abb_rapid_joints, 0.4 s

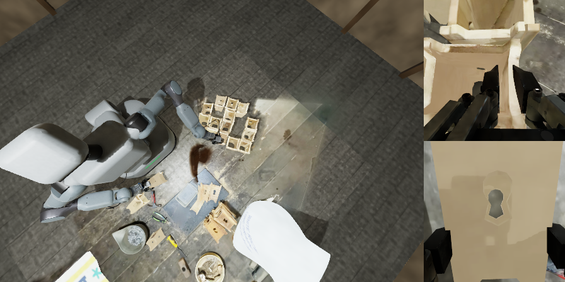R joints -78 33 -18 111 -1 -30 -23, 145 -152 82, 8 37 -93, 97 -23 0, 78. L joints 104 -39 -35 -100 -75 10 -32, 321 558 156, 55 37 -75, 52 -85 -3, 16. Camera 411 341 1449, -12 12 -98, 69 72 0
T_ROB_R: MoveAbsJ [-78.4,32.8,-17.6,111.4,-1.0,-30.1,-22.6], vmax, fine, tool0;
T_ROB_R: g_MoveTo 77.6;
T_ROB_L: MoveAbsJ [104.3,-38.7,-35.4,-100.1,-74.5,9.6,-32.3], vmax, fine, tool0;
T_ROB_L: g_MoveTo 15.9;

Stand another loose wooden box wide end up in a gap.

T_ROB_R: MoveAbsJ [-73.7,35.6,-16.8,115.5,-0.5,-25.3,-26.2], vmax, fine, tool0;
T_ROB_R: g_MoveTo 36.2;
T_ROB_L: MoveAbsJ [122.9,-37.3,-53.9,-112.2,-78.4,11.5,-22.3], vmax, fine, tool0;
T_ROB_L: g_MoveTo 35.5;
